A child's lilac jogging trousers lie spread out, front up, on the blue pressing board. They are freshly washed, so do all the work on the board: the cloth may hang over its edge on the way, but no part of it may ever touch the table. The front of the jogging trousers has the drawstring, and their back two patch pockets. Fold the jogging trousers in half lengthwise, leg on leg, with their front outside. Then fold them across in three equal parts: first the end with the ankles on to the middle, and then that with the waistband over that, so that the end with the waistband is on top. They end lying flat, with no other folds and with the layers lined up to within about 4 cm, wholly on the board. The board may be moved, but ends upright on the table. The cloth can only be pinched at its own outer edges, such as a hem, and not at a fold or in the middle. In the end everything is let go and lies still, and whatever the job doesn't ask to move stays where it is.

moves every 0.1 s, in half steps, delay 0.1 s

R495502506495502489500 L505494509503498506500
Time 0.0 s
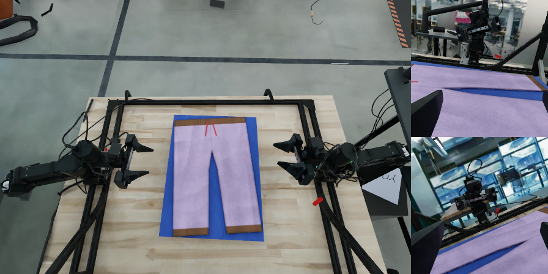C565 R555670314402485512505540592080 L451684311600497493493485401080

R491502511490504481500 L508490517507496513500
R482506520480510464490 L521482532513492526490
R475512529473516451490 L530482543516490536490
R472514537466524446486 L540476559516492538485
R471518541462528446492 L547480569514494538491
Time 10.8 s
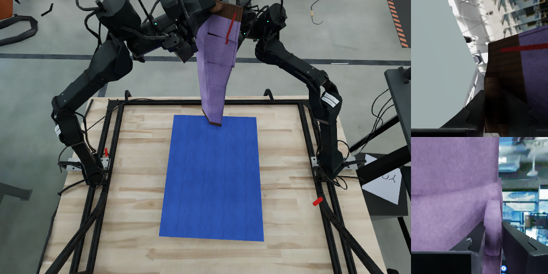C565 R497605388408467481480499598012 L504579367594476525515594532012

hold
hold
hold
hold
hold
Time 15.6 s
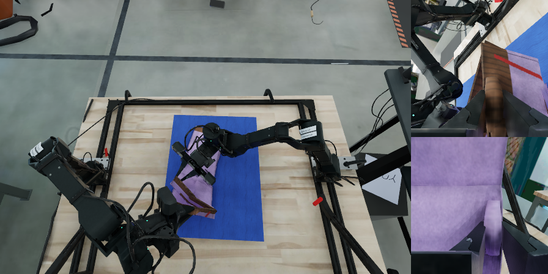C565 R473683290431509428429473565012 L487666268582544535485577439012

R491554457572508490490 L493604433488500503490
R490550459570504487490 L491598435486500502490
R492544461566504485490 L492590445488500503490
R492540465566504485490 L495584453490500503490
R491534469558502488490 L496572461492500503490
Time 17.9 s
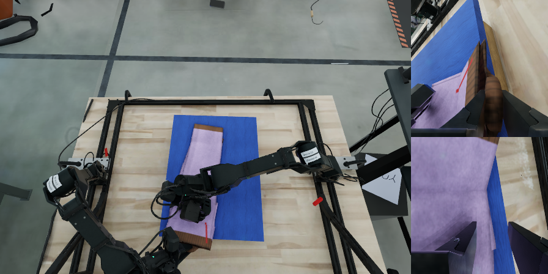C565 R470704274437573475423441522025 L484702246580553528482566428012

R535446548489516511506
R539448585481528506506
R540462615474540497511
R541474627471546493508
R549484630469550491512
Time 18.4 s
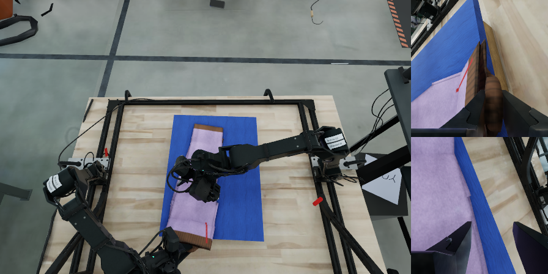C565 R478692292428567480433442546035 L484702246580553528482567428012

R555484627469552493508
R564486621466552494513
R570488620466552496509
R579492613464554498514
R585492610464554500509
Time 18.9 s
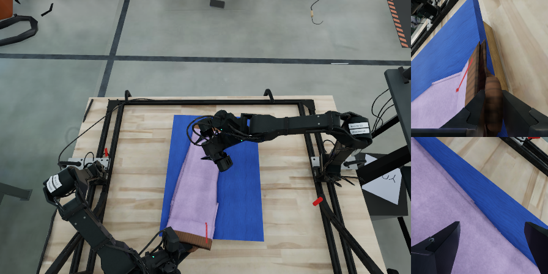C565 R492687324426567496462463585055 L484702246580553528482567428012

R592498600464556500514
R595500595464556502509
R587504574468550503512
R578506559472544503507
R562506541477532504507
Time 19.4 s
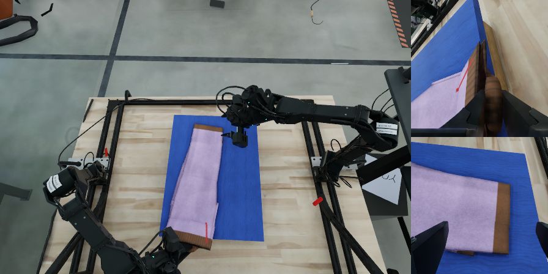C565 R514686348427567511507491599074 L484702246580553528482567428012

R549506531481526504500
R525504515492514501500
R508502503
hold
hold
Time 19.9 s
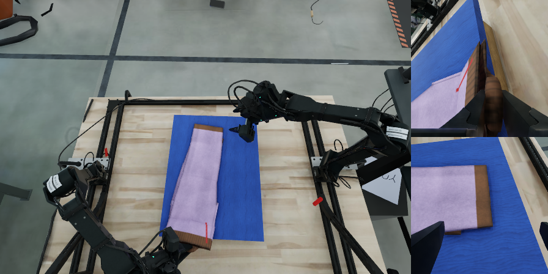C565 R521686353428567516522501597079 L484702246580553528482567428012

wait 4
R476510503500498500500
R451518507
R431530509500496502500
R423538510
R423544506500496500500
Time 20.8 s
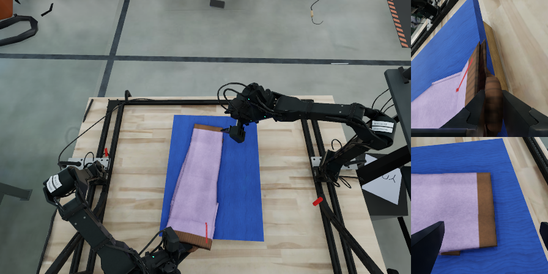C565 R513690354427567515520501598079 L484702246580553528482567428012

R423546502
R434550499500496500500
R442552500
R466546498
R484538500
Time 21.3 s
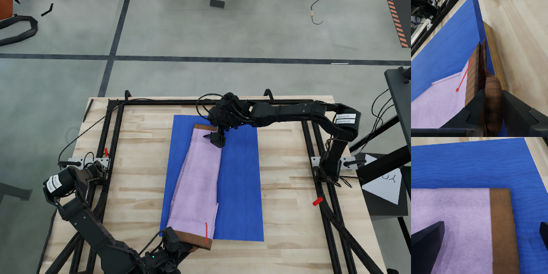C565 R495704354427567512517501599079 L484702246580553528482567428012

R497520506500498500481
R501506512500500500481
R506506519500500500468
R506504521500500500478
R506506519498500498470
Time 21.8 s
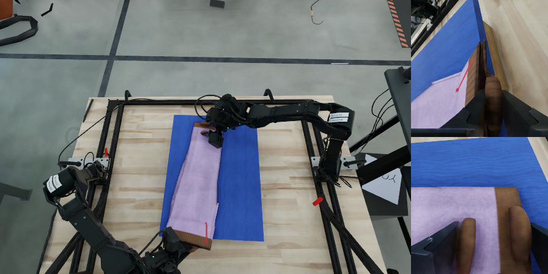C565 R494706356426566511516501599050 L484702246580553528482567428012

R504506517500500498480
R503508508500500498463
R504506504500502498472
R502504502500502498482
R502504502500500498489
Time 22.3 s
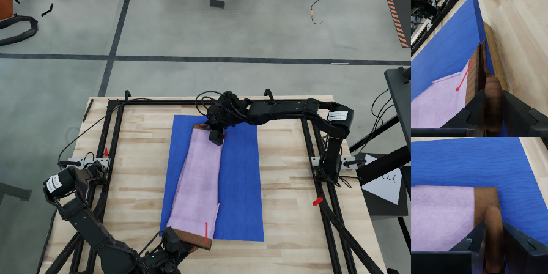C565 R494706358426566511516501599012 L484702246580553528482567428012

R502504500500500498489
R502504502498500500489
R502504502
R502504500
R502504498
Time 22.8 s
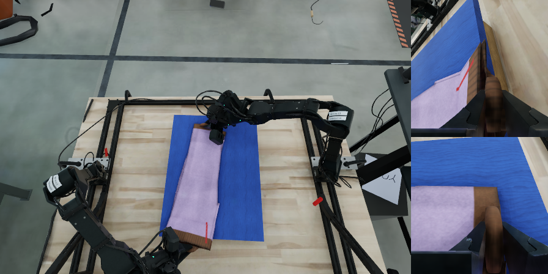C565 R494706359426566511516501599012 L484702246580553528482567428012

hold
hold
hold
R500478500512502497490
R500452500525502495490
R500408498541502494490
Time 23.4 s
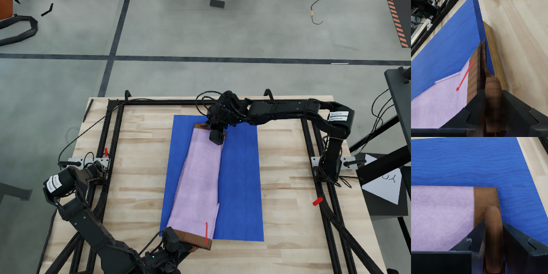C565 R495706359428568515517496598012 L484702246580553528482567428012

R499376494549502495490
R496362483551502493490
R496362477551504493490
R494364463545502495490
R491370453539502494490
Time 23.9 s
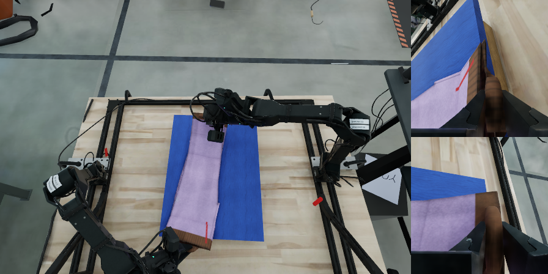C565 R494678355433562542515456589012 L484702246580553528482567428012

R486392426535502496490
R484414408532502497490
R479468391522502498490
R476506383514502499490
R474542383506502501490
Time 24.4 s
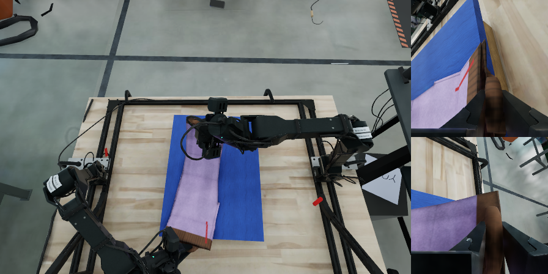C565 R491660336436552557512434574012 L484702246580553528482567428012

R474554389
R475560393510500501490
R475560393520500498490
R477564399518502500490
R478570407512502499490
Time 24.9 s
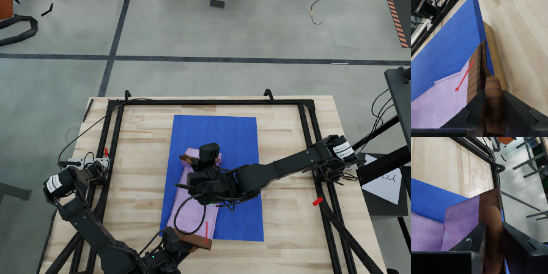C565 R485676308438547562511426567012 L484702246580553528482567428012

R481568430506502503490
R485564448504500502490
R489546467
R493532475502500502490
R495516487
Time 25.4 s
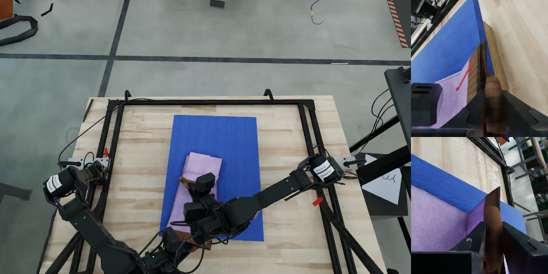C565 R481693292438541567513421560012 L484702246580553528482567428012

R496508496
hold
hold
hold
hold
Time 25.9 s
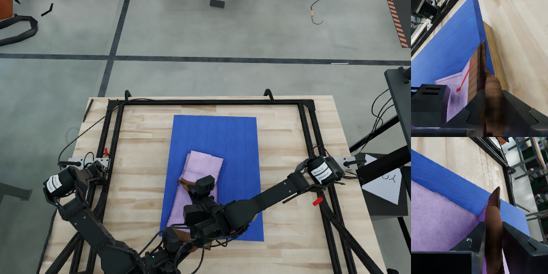C565 R481694291438541567513421560012 L484702246580553528482567428012

hold
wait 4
R500500500500500500518
R500500500500500500518
R500498500500500500515
hold
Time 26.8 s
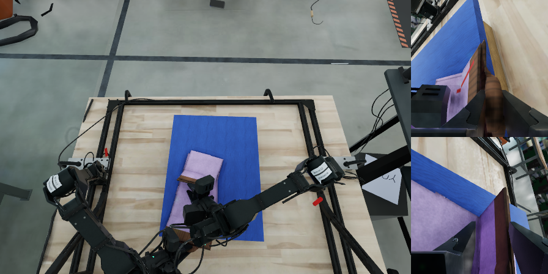C565 R481695291438541567513421560028 L484702246580553528482567428012

hold
hold
hold
R517484492498492504500
R534466483495482510500
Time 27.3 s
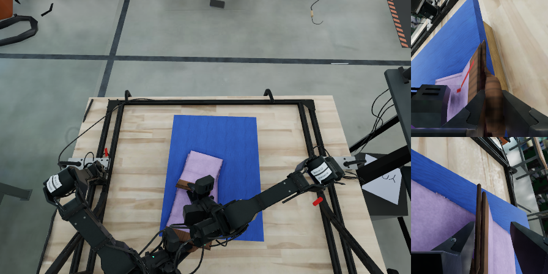C565 R481695291438542566512422561029 L484702246580553528482567428012

R544448523473482505507
R543428569454486501507
R559426593438492497511
R575428584436490497508
R594432564436490499511
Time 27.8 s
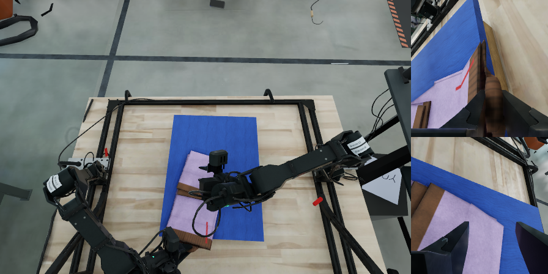C565 R491682299431556545505442581038 L484702246580553528482567428012

R605436549438492501507
R600450529447492502509
R591458516453494503506
R570470505468496503506
R556476500474496503500
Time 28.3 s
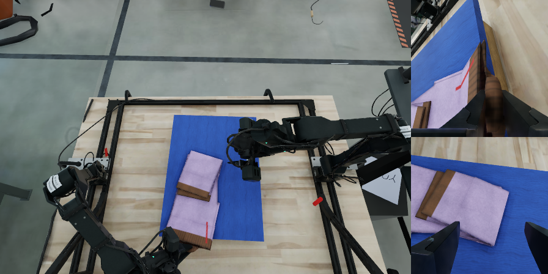C565 R517666311429570505500493600054 L484702246580553528482567428012

R528488499488498503500
R510492503
hold
R500498502
R500498502
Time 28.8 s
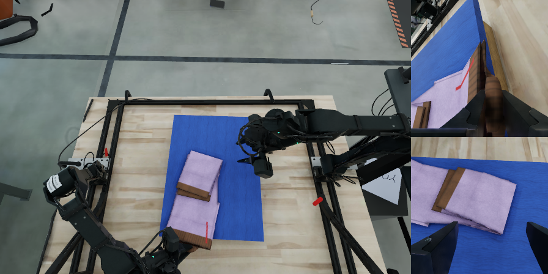C565 R522664311428570498499501600056 L484702246580553528482567428012

hold
R502496502
hold
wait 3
L502478516492500501490
L507454531482500502490
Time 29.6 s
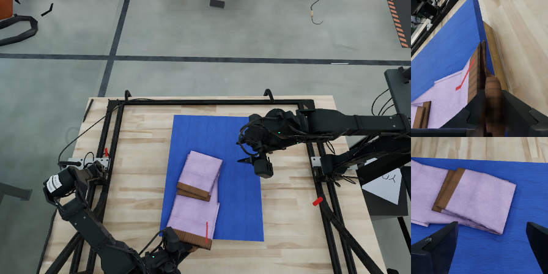C565 R522664311428569498499501600056 L484702246580553527481566427012

L512424554467500507490
L515408570461502508490
L521408591457502509490
L521418601457502507490
L524440613471500507490
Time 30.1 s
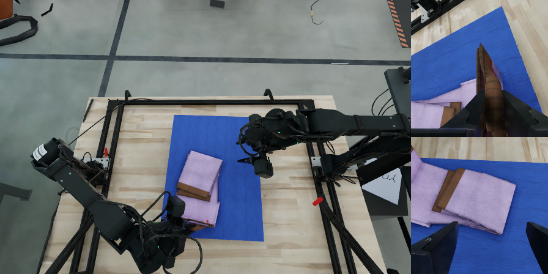C565 R522664311428569498499501600056 L488683262576564510478539411012

L525454621484500502490
L527480626481500504490
L527500628475500505490
L525528623471500505490
L524548617471502505490
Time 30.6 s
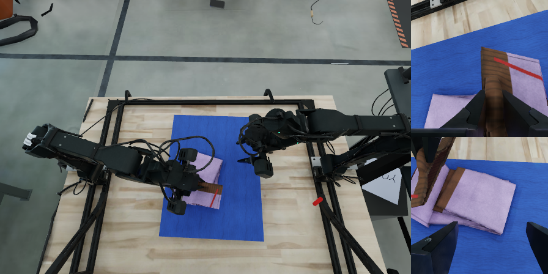C565 R522664311428569498499501600056 L494676290573568498478520404012

L521572605473502505490
L520584595475502505490
L517586570477502506490
L514578554479502504490
L509560533481502504490
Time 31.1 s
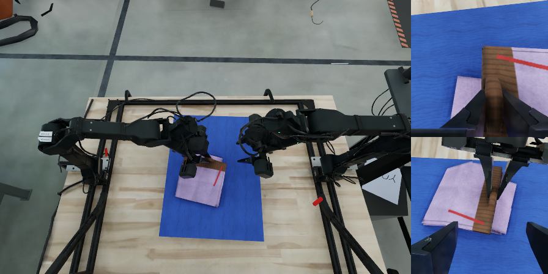C565 R522664311428569498499501600056 L499693315570569482478496402012

L506544523486500502490
L503520510494500501519
L502506504498500500519
L500500500500500500516
hold
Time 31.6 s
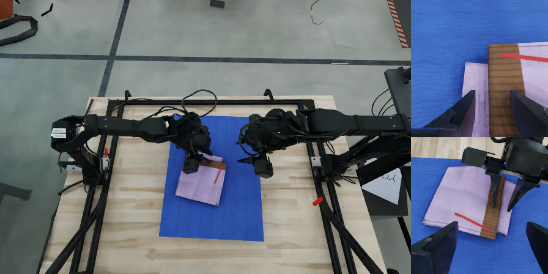C565 R522664311428569498499501600056 L500702320568568475478486403027

hold
hold
hold
hold
hold
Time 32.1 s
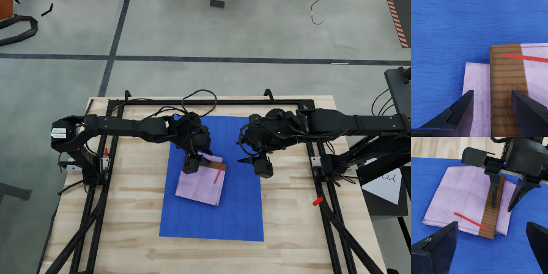C565 R522664311428569498499501600056 L500702320568568474478486403029

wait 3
L494470499
L488442501
L461418474504494500506
L437412449508490503506
L414414439508486503511
L403418443508486501508
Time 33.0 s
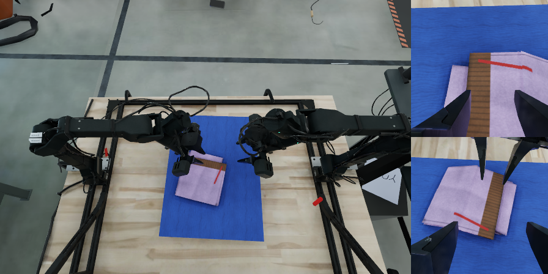C565 R522664311428569499499501600056 L491686313569570480482489402035

L390426452508486499511
L383434461508484497508
L392448478507486495510
L403460488505488494506
L426474494502490496506
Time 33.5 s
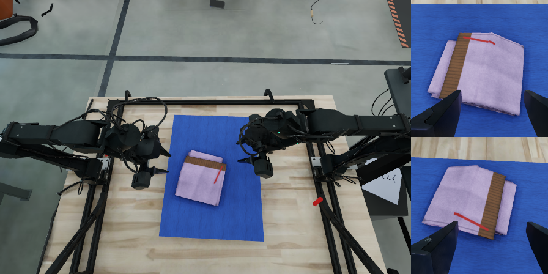C565 R522664311428569499499501600056 L465669304572569493494496400051

L444484500502492496500
L472492503
L490498501
hold
hold
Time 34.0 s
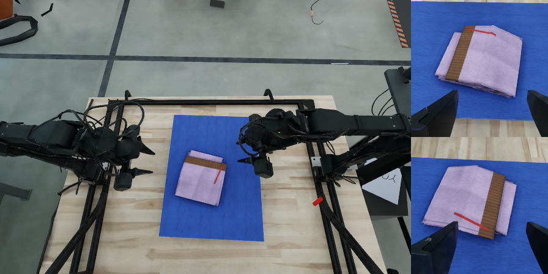C565 R522664311428569499499501600056 L456666303574567497498498400055

hold
hold
hold
hold
hold
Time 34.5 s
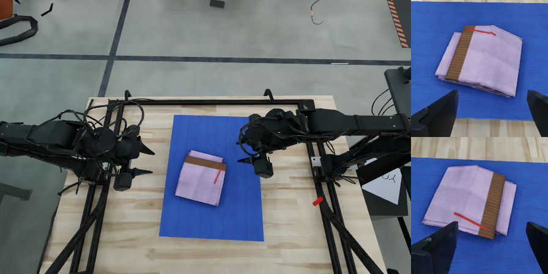C565 R522664311428569499499501600056 L456665303574567497498498400055

hold
hold
hold
hold
hold
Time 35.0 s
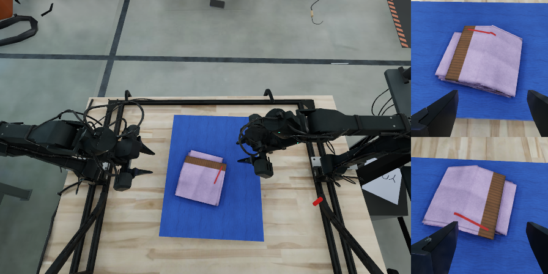C565 R522664311428569499499501600056 L456665303574567497498498400055

done
